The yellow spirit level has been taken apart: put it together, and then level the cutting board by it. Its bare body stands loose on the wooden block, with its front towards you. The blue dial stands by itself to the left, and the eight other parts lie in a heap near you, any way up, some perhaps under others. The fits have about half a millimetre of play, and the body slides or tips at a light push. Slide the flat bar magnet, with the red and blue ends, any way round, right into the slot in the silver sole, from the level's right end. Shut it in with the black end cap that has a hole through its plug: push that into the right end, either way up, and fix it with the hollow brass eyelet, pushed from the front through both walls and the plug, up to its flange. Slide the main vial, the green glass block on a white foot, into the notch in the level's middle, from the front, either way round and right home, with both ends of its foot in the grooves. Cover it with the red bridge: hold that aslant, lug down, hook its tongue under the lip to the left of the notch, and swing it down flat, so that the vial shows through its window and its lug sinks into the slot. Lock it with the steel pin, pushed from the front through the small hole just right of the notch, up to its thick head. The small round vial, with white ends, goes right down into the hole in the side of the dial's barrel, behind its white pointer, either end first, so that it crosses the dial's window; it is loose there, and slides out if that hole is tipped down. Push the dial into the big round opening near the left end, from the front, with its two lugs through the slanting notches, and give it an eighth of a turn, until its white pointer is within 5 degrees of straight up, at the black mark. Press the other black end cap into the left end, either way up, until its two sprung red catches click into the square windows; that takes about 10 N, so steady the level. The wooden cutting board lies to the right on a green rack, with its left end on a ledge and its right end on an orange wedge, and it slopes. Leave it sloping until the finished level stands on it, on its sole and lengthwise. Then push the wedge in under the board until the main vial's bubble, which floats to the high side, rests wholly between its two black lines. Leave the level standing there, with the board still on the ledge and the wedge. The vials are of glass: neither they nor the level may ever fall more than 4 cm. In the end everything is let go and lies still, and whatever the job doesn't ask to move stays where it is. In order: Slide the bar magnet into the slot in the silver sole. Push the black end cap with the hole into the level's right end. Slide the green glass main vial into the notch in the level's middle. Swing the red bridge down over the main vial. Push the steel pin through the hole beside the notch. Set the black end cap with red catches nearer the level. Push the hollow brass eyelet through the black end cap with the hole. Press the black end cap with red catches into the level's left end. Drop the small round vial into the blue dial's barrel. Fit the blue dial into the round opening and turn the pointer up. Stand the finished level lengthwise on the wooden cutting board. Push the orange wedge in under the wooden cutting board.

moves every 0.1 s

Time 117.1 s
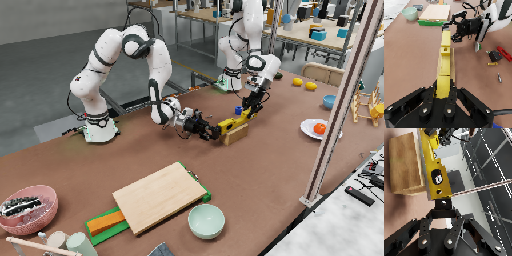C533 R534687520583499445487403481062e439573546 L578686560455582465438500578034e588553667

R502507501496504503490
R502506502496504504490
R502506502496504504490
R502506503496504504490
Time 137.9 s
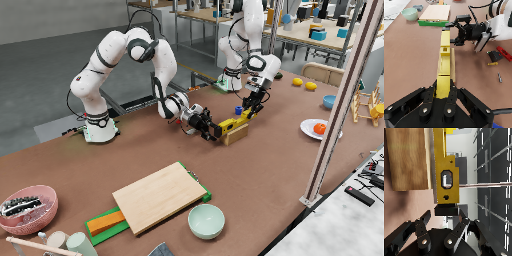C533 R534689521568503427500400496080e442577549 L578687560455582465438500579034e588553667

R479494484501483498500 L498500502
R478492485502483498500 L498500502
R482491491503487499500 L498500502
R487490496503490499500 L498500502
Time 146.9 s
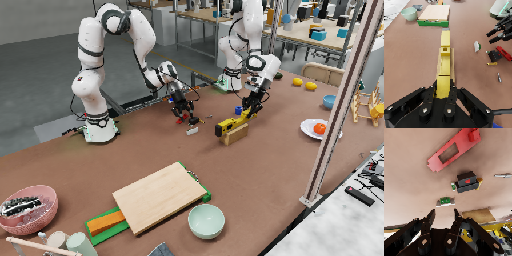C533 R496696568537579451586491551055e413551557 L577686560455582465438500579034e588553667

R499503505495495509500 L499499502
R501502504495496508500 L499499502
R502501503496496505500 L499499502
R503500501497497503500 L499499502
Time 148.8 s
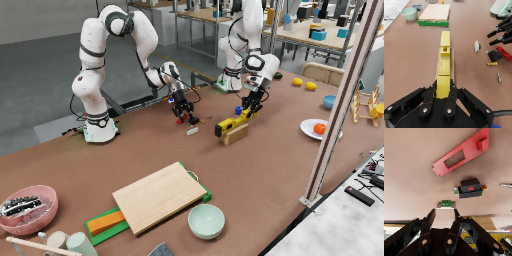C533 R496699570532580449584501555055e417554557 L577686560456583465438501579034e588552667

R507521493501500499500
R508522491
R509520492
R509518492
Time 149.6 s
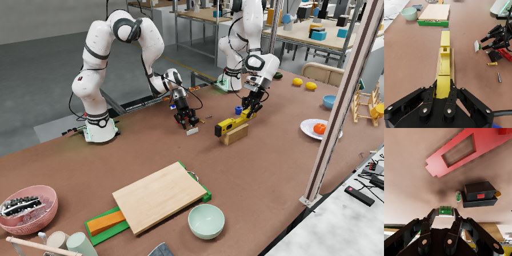C533 R498708566531580448583503555055e425559556 L577686560456583465438501579034e588552667

R506510494503501498500
R506510494503501498500 L500502501
R505509494503501497500
R504508495503501497500
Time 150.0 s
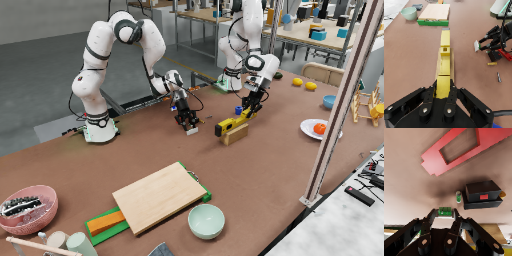C533 R499709565531579448584503555055e426560556 L577686561456583465438500579034e588552667

R503507497503501498500
R503505498503501498500
R503504498503501498500
R502503498503501498500
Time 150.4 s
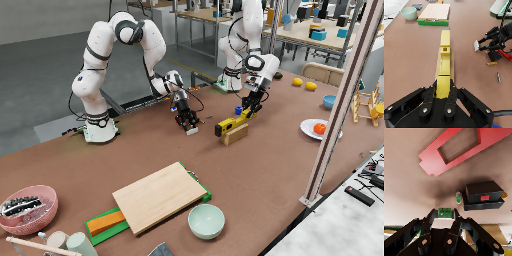C533 R499710565531579448584503555055e427561556 L577686561456583465438500579034e588552667

R502503498503500498500
R501503498503500498500
R500502498
R498501498
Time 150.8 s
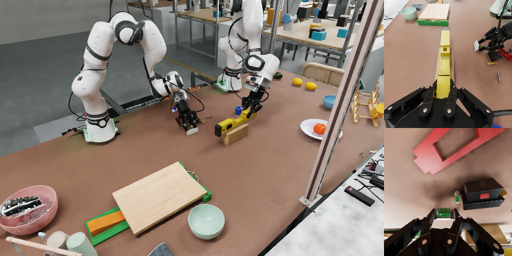C533 R501711564532580450584500554055e427561555 L577686561456583465438501579034e588552667

R497500500
R497499500
R497499500
R498498500
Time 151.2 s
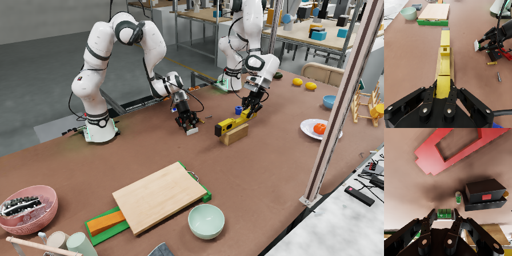C533 R500711564532580450584500554055e427561555 L577686561456583465438501579034e588552667

R499498500
R500497500
R500497501
R500497500499500500460
R500497500499500500460
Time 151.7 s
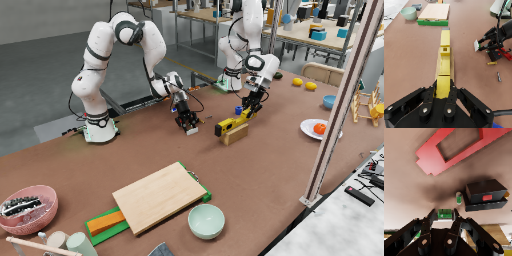C533 R500712564532580450584500554047e427561555 L577686561456583465438501579034e588552667

R500497500499500500460
R500497500499500500461
R500497500499500500461
R500497500499500500461
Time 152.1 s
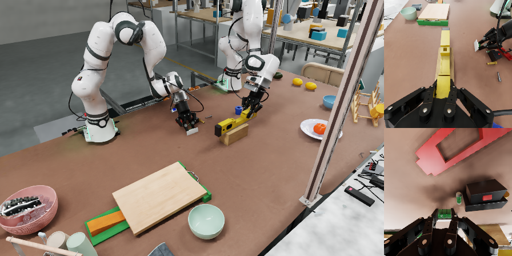C533 R500712564532580450584500554038e427561555 L577686561456583465438501579034e588553667

R500497500
R500497500
R500498499
hold
R499498499
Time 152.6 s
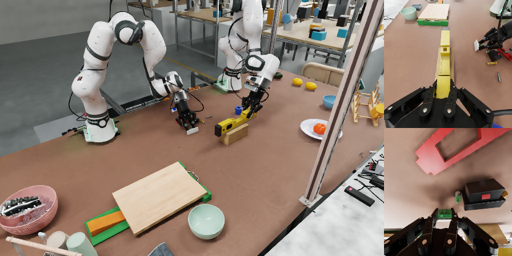C533 R500711564533580450584500555038e427561555 L577686561456583465438501579034e588553667

R499496500
R499489500
R499482500
R497473499
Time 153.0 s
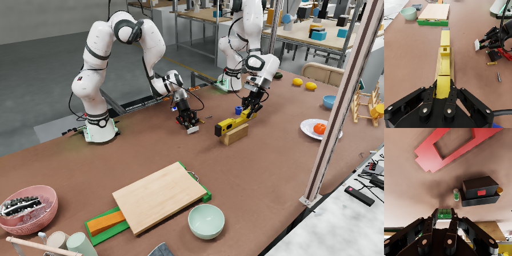C533 R501708564533579449584499554038e425559556 L577686561456583465438501579034e588553667

R496467498
R496469497
R495474496
R495485496
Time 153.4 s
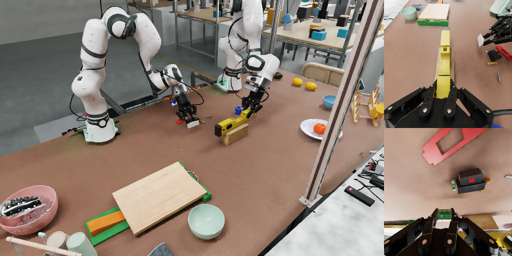C533 R501699565534579449584499555038e419555556 L577686561456583465438501579034e588553667

R495494496
R496500497
R497503497501500503490
R498503498
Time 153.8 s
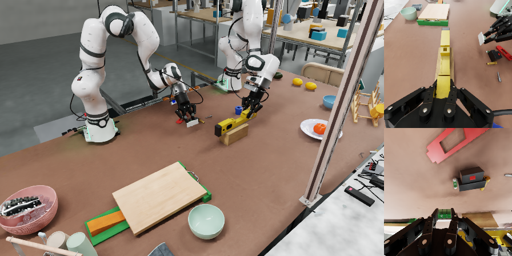C533 R500698564534579449584499555038e417554556 L577686561456583465438501579034e588553667

R499503498
R500502500
R500502501
R500502503
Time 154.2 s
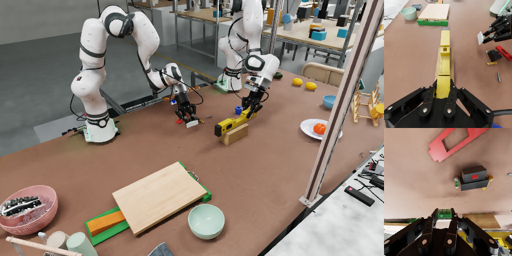C533 R500698563532580449584501554038e417554555 L577687561456583465438500579034e588553667

R500502503
R500502502
hold
hold
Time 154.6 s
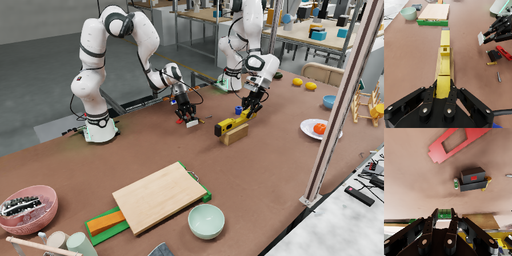C533 R500698564533580450584500555038e417554555 L577687561456583465438500579034e588553667

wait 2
R502500500501502498490
R504500500503504496490
R509498499506509492490
R513496499508513488490
R518494499510516484490
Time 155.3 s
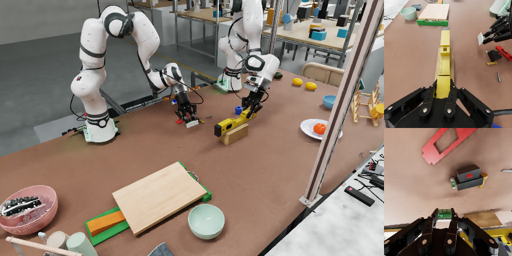C533 R500698564533581451588493547038e417554554 L577687561456583465438500579034e588553667

R522492499510517481490
R525490499510517480490
R526490498510518480490
R526490499511518479490
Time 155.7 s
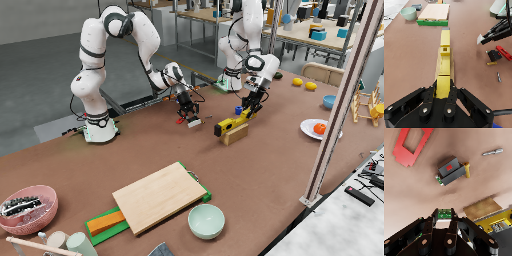C533 R505697564537580453592474528038e417554554 L577687561456583465438500579034e588553667

R527490499511517479490
R526491499511517479490
R526491499511517480490
R526492499511517480490
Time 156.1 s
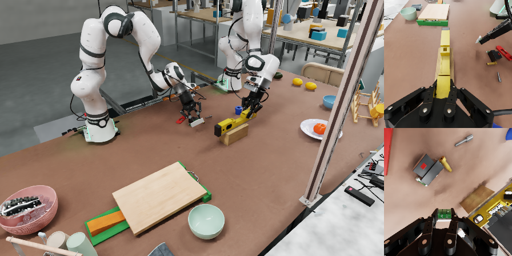C533 R509695564542578454590457510038e418554553 L577687561456583465438500579034e588553667

R527492500511517480490
R527493500511517479490
R527494501511517480490
R527496501511518480490
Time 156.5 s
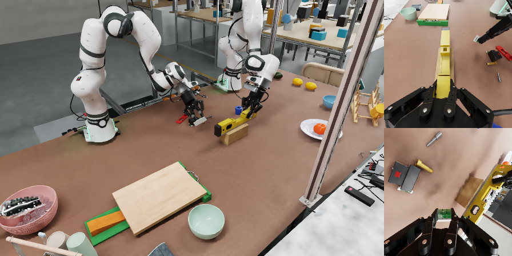C533 R515692563548575454579440485038e418554553 L577687561456583465438500579034e588553667

R528496501511518480490
R529497501510518480490
R529497500510518479490
R529497501510518479490
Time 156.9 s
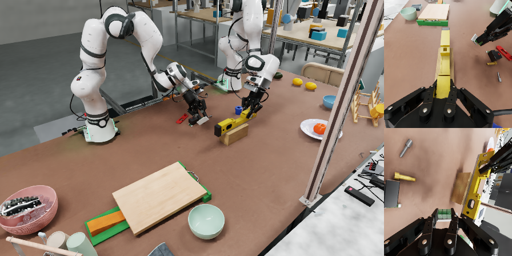C533 R520690563552572454562431464038e419555553 L577687561456583465438500579034e588553667

R529497501509517479490
R529496502509517479490
R529496502509517479490
R529495502510518479490
